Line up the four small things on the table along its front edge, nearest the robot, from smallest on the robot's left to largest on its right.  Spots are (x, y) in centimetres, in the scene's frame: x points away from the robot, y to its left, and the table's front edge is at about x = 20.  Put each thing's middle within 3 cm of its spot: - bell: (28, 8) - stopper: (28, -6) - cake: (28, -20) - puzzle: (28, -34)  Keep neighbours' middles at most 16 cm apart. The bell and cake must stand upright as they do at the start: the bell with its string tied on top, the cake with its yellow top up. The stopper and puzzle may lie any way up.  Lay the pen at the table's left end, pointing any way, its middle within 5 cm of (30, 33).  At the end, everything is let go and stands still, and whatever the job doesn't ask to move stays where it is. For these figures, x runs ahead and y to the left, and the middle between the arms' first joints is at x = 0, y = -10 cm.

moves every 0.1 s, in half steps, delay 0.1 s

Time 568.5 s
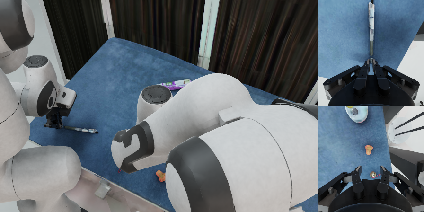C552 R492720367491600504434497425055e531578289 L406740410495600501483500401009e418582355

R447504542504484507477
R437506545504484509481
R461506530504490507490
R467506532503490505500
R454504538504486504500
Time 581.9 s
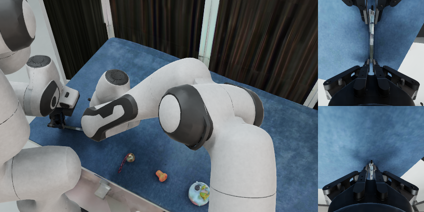C552 R438739405461592506483499401014e527617335 L409740410496600501483500401009e419581354

R496502500500500500510
R497502499500500500509
R497500504
R500500504
R501498506
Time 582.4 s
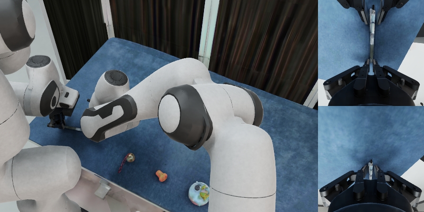C552 R437739404461592505483499401024e527617335 L409740410496600501483500401009e419581354

R500498504
R500498504
R500498504
R500498504
R502498504
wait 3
L498500501
hold
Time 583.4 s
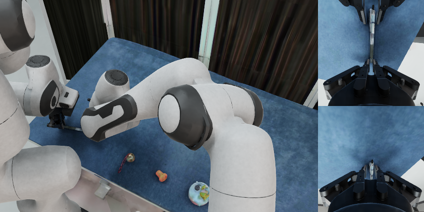C552 R437739405461592506483499401024e527617335 L409740410496600501483500401009e418581354

L496502502
L498502501
L496502500
hold
hold
hold
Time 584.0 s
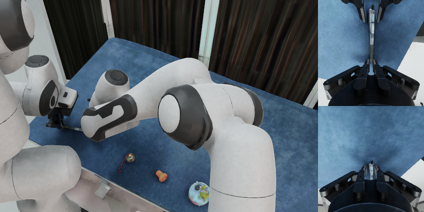C552 R437739405461592506483499401024e527617335 L408739410496600501483500401009e418581354

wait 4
R500500500500500500493
R500500500500500500493
hold
hold
hold
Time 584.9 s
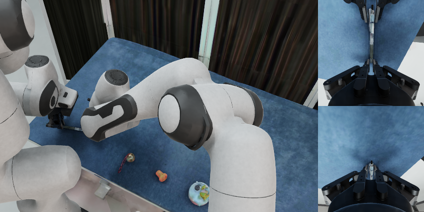C552 R437739405461592506483499401016e527617335 L408740410496600501483500401009e418581355

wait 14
R500500500500500500490
R500500500500500500490
R500500500500500500493
R500500500500500500493
R500500500500500500493
hold
hold
hold
hold
hold
hold
R497500499 L503500501
hold
R496502500 L504500500
R496502500 L506500499
R494502501 L508500498
R494502501 L509500500
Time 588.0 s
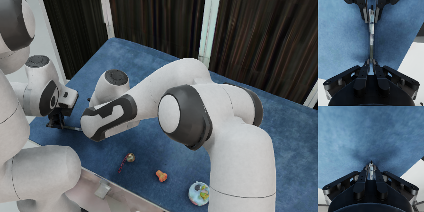C552 R437739405461592506483499401014e527616335 L408740410496600500483500401009e418582355

R492502502 L511500499
R491502500 L513500498
R489502501 L514500497
R487502500 L514500497
R487502500 L516500496
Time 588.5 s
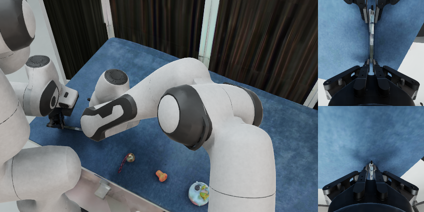C552 R438739405462592506483499401014e527616335 L408740410496600501483500401009e418581355

R485502501 L519500497
R485502501 L519500497
R485502501 L518500496
R484502499 L518500496
R484502499 L518500496
R484502499 L518500496
R484502499 L518500496
R484502499 L516500496
R484502499 L518500496
R484502499 L518500496
R484502499 L516500496
R484502499 L518500496
R484502499 L518500496
R484502499 L516500496
R482502500 L512500496
R480502501 L508500498
R476500501 L502500499
R474500502 L497500499
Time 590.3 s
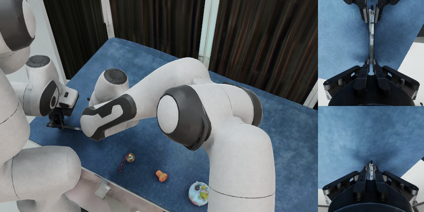C552 R437739405462592506483499401014e526616335 L408740410496600501484500401009e418582355

R474500502 L496500500
R477500503 L496500502
R481502503
R483500502 L498500501
R483500502 L496500502
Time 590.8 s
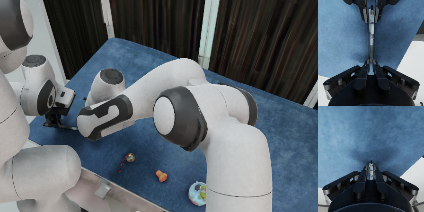C552 R434739406462592506483499401014e524617335 L405740411495600501483500401009e417582355

R483502502
R485502501 L498500501
R487502502 L498502501
R491502500 L498500501
R494502501 L498500501
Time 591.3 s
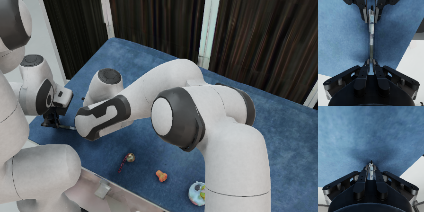C552 R433739406462592506483499401014e524618335 L403739411496600501483500401009e417582355

hold
hold
L503500501499500498514
hold
hold
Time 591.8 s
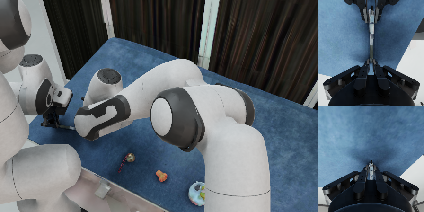C552 R432739406462592506483499401014e523618335 L403739411496600501483500401014e416582355

L498500501500500500492
L497500499500500500487
L498500501500500500491
hold
hold
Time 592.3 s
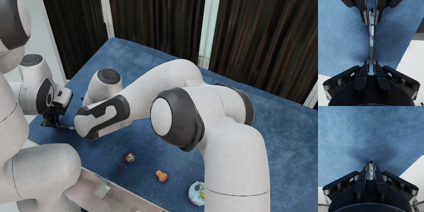C552 R432739406461592506483499401014e523618335 L404740411496600500483500401010e416582355

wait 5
L500500500500500500505
L500500500500500500505
hold
L500502496
L500502496
hold
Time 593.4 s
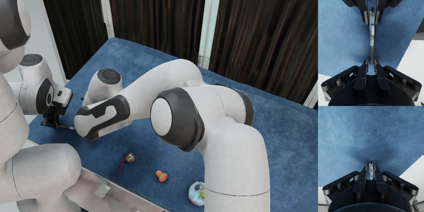C552 R432739406461592506483499401014e523618335 L403740411496600500483500401015e416582355

hold
hold
hold
hold
R502500499500500500514 L500500500500500500511
